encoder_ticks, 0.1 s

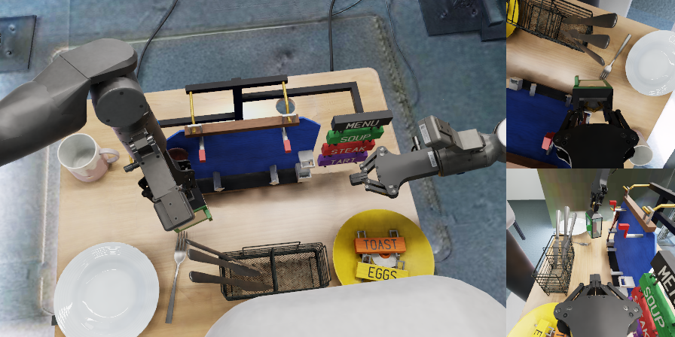R joints 28 72 -55 -94 51 -16 64, 316 -165 217, -1 95 -32, 100 1 1, 0. L joints -115 39 129 -102 -23 -25 -67, 326 144 219, -25 -12 -96, -30 95 -4, 32. Camera 96 43 912, 36 -5 -93, -13 -99 0
2371,2864,1424,977,2633,1862,2774,0,742,2491,3520,892,1789,1763,1280,32

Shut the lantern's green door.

2371,2864,1424,977,2633,1862,2774,0,755,2501,3533,921,1826,1684,1270,0
